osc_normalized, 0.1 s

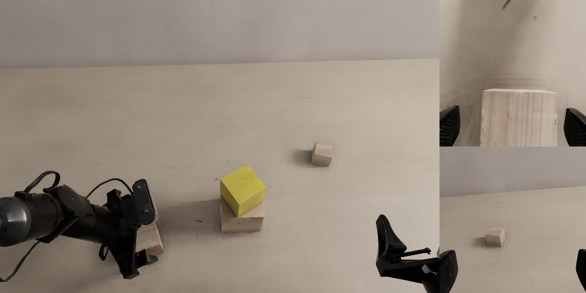R 179 -303 188, 97 1 -25, -1 -100 -6, 100. L 217 144 35, 14 -39 -91, -94 -34 0, 86. Camera -8 0 684, 56 -1 -83, -1 -100 0

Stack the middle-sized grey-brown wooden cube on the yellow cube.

[0.000, 0.000, 0.000, 0.000, 0.000, 0.000, -1.00, 0.000, 0.000, 0.000, 0.000, 0.000, 0.000, -0.72]
